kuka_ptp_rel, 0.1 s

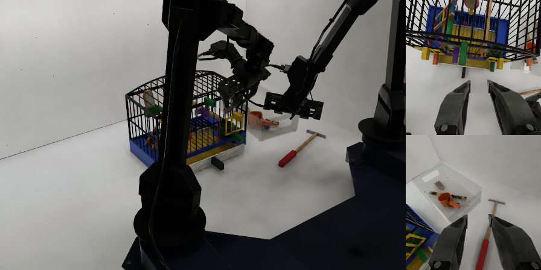R joints 51 8 57 114 -68 -24, 257 -248 138, 56 -65 -52, -78 -62 -6, 37. L joints -61 14 12 28 54 -87, 283 -56 192, 44 -2 -90, 17 -98 10, 30. Camera -485 553 668, 72 -48 -50, -56 -83 0

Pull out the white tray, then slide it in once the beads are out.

R: PTP_REL {A1 0.00, A2 0.01, A3 0.06, A4 -0.04, A5 0.01, A6 0.06}
R: GRIP(38.3)
L: PTP_REL {A1 -0.48, A2 0.04, A3 2.44, A4 4.34, A5 -1.43, A6 -4.08}
L: GRIP(29.5)
